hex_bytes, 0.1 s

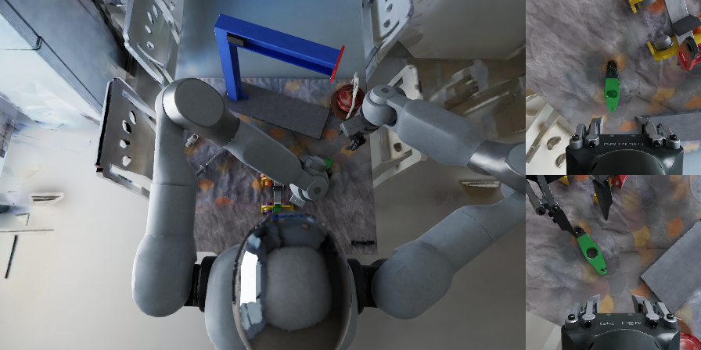R 259 1083 471, -14 99 10, -46 -15 88, 49. L 180 1079 384, 26 86 43, -86 1 50, 50. Camera 1217, -1 95 31, 100 1 0

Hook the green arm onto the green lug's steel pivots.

8008008008008008008298287F883580280A7FF83C
